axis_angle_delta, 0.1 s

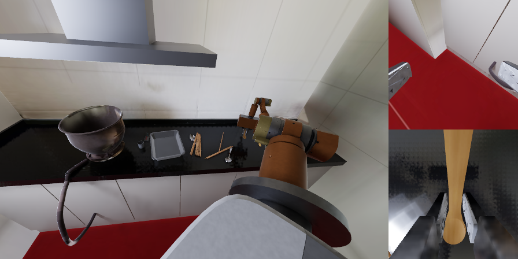R 351 -961 56, -1 0 -100, -88 -47 1, 14. L 667 448 -88, 76 -1 -65, 1 -100 3, 84. Base. Head -47 38. Camera 101 -40 681, 52 -61 -59, -72 -69 7

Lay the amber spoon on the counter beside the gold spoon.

right position: -1.8 -3.7 -1.9; rotation: 0.00 -0.42 -0.91 0.7; gripper: 0.0
left position: 0.0 0.0 0.0; rotation: -0.24 0.72 -0.65 0.1
base: 0.0 0.0 0.0
